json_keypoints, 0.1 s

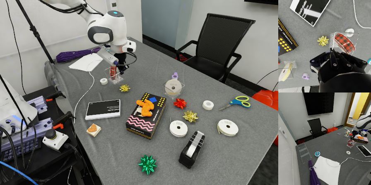R 568 -65 128, 2 14 -99, -11 98 14, 4. Camera 258 -721 611, 40 61 -68, 81 -59 -5
{"arm": {"points": [565.0, -82.0, 246.5, 568.8, -76.7, 126.1, 566.3, -53.4, 129.4]}}

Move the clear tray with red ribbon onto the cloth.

{"arm": {"points": [603.0, -64.7, 242.8, 602.6, -59.3, 122.5, 601.3, -39.4, 125.1]}}
